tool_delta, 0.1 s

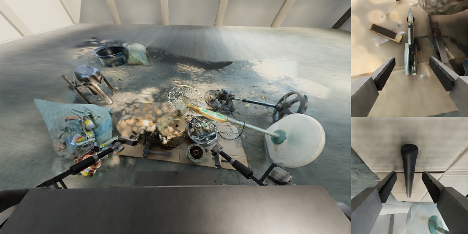R 439 1052 270, 48 88 1, 8 -6 99, 41. L -439 968 454, 11 87 48, 95 4 -29, 54. Base. Camera 1085, 0 78 62, 100 1 0

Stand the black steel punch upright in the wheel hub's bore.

R500500500500500500492 L500500500500500500501 B500500500
